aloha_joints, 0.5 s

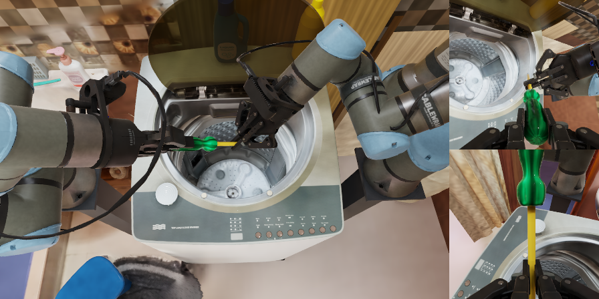R joints 8 -74 -145 -10 102 -13, 14 -17 198, -30 63 -72, 90 43 0, 8. L joints -173 -49 -138 -40 100 -80, -35 87 314, 29 -65 -71, -8 -75 66, 26. Camera -274 5 824, 40 1 -92, -3 -100 -2
[-3.012, -0.862, -2.400, -0.706, 1.750, -1.396, 0.30, 0.138, -1.285, -2.528, -0.177, 1.787, -0.231, 0.10]

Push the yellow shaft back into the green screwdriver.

[-3.012, -0.862, -2.400, -0.706, 1.750, -1.396, 0.55, 0.138, -1.285, -2.528, -0.177, 1.787, -0.231, 0.00]
